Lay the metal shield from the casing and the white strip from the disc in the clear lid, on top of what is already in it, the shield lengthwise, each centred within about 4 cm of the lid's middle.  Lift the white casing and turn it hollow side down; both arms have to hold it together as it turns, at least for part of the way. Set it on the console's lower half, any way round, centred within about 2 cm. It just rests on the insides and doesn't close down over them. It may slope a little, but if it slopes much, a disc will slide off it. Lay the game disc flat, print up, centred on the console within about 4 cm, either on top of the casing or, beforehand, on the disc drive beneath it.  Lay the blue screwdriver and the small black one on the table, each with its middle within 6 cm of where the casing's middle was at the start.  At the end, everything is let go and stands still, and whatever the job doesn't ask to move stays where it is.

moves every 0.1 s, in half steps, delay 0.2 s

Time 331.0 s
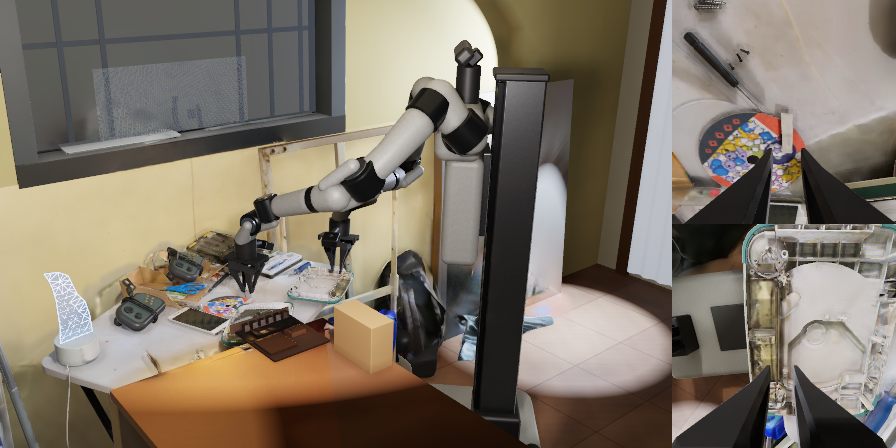C520 R501701708494598480403499525019e552646780 L442705683500600500590500457023e515617643

R504504499
R504504499
R504504499
R504504499
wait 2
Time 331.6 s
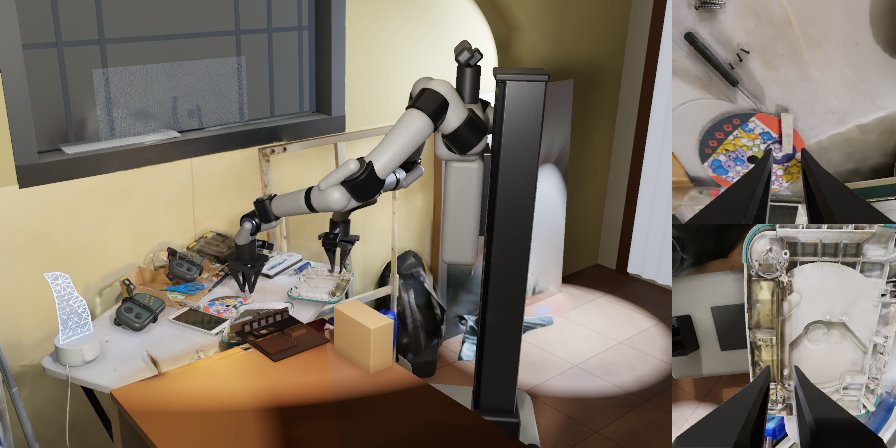C520 R501702708494598480403499525019e552646779 L442705683500600500590500457023e515617643

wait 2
R502504499 L501504502
R502506499 L501506502
R504508501 L503510501
R503506501 L503508501
R503506501 L501508502
R501508502 L501508502
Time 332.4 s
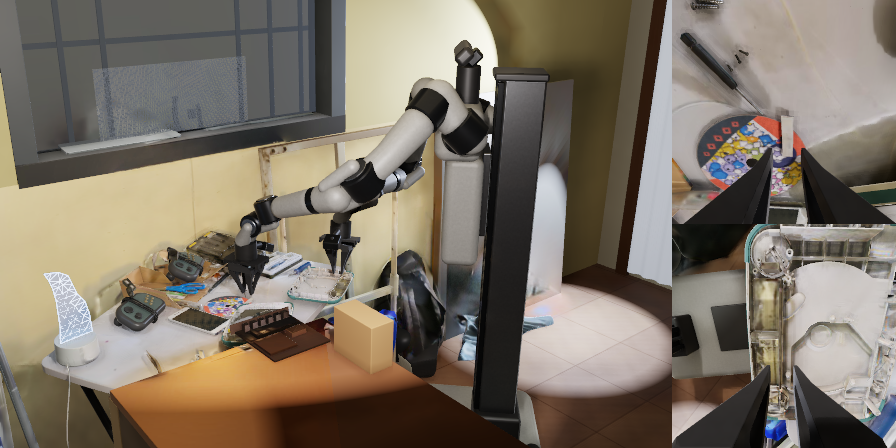C520 R502703707494598480403500525019e553647779 L443707684500600500590500457023e515617643

R503508501 L501508504
R501506504 L503508501
R499506503 L501508502
R497508503 L500508500
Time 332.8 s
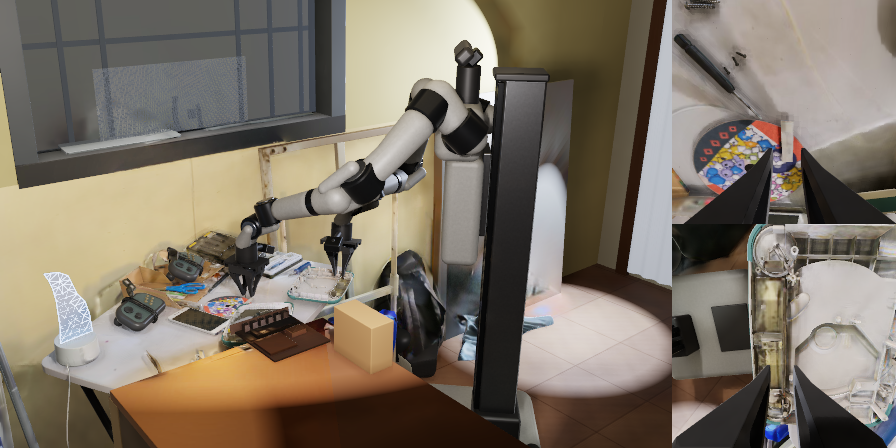C520 R502704707494598480403500525019e554648779 L443708684500600500590500457023e515618644

R499510503e513512496 L500508500
R497504503e511512496 L500506500
R500506500 L500508500
R497506503 L501508502
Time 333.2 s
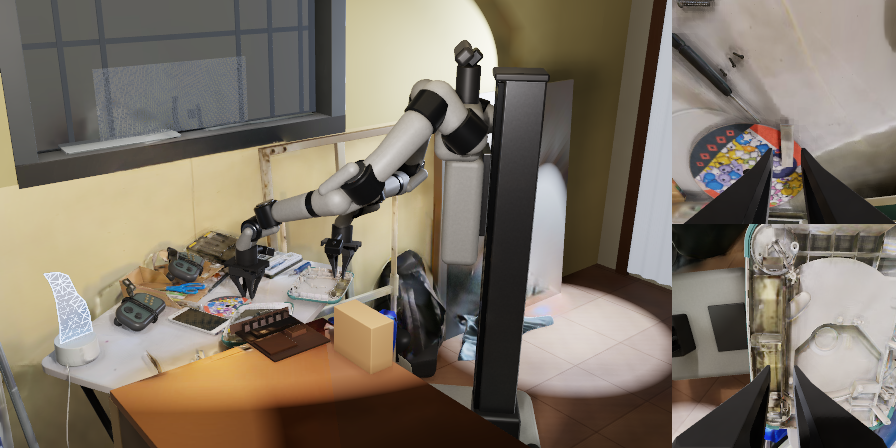C520 R503706707494598480403499524019e555649778 L443710684500600500590500457023e515619645

R497506503 L501508502
R497506503 L501508502
R497508503 L500510500
R495506504 L501508502
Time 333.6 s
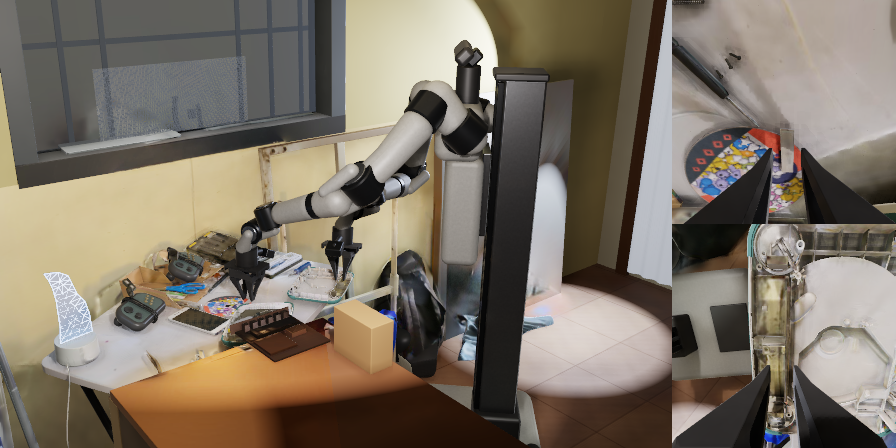C520 R503708707495598480403500524019e556650778 L443711684500600500590500457023e515620645

R493506504 L501508502
R493506504 L501508502
R493506504 L500508500
R494506502 L502510499
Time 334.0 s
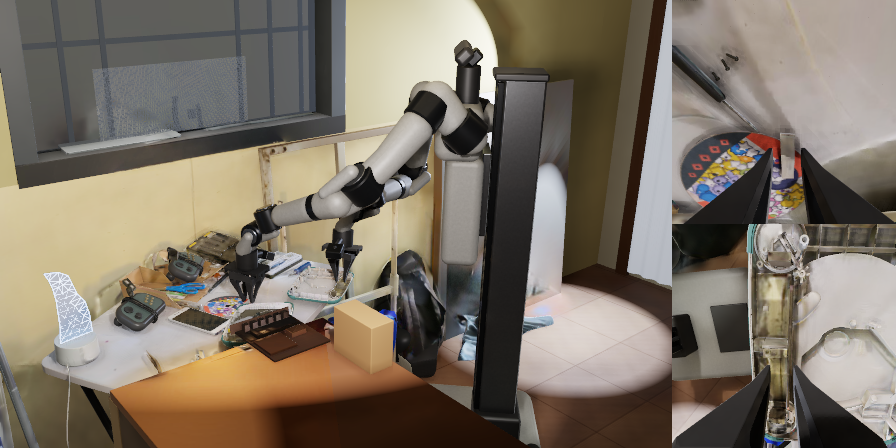C520 R503709707495598480403500524019e557651777 L442713684499600500590500457023e514621646

R500500500500500500500 L500500500
R500500500 L500500500
hold
hold
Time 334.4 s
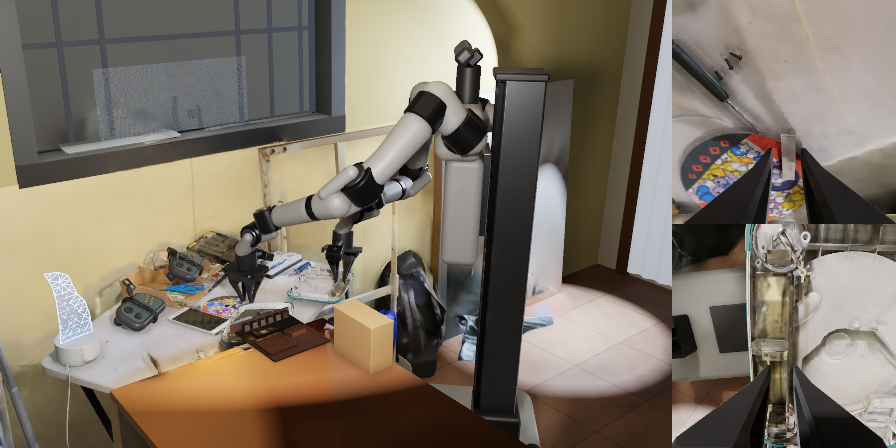C520 R503710707495598480403500524019e558652777 L442713684499600500590501457023e514621647

R499500503500500500481 L502500499500500500478
R499500503500500500481 L502500499500500500478
R499500503500500500493 L501502497500500500490
L503500501500500500493
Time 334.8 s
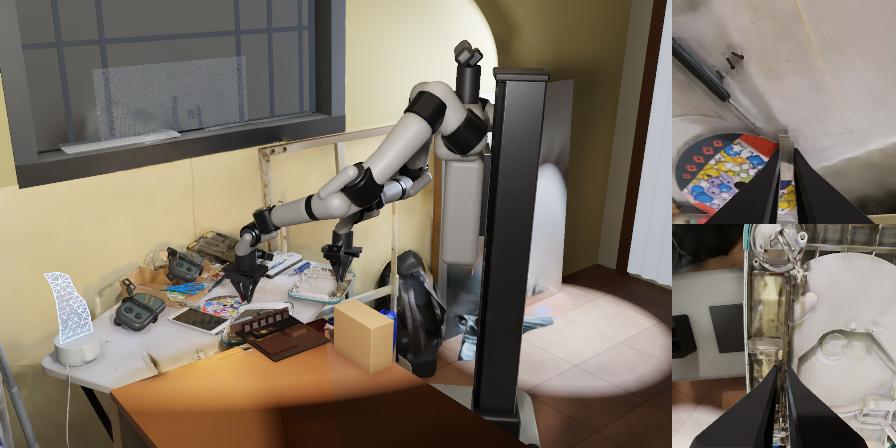C520 R503710707495598480403500524004e558652777 L442713684499600500590501457010e514621647

L502502499500500500493
L500500500500500500493
R500478500 L501486497
R500454500 L500470500
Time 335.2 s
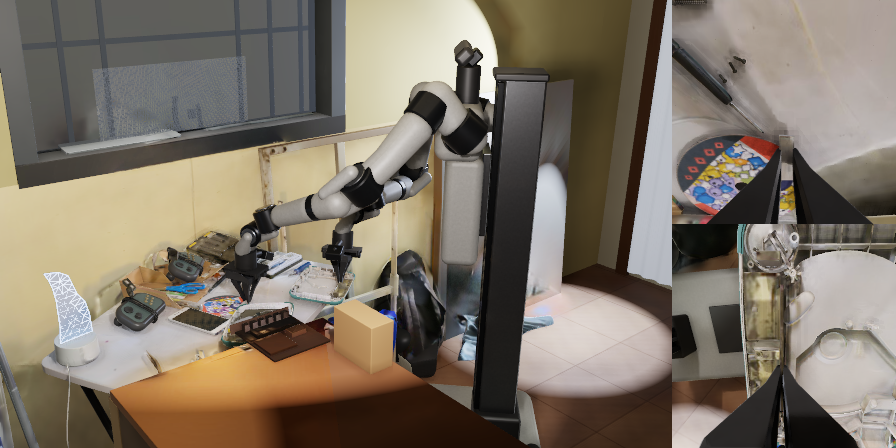C520 R503710707495598480403500524002e557651777 L442713685499600501590501456009e514621646

R501440502 L501462496
R498438501 L495456491
R501466504 L499474490
R501486502 L500492492
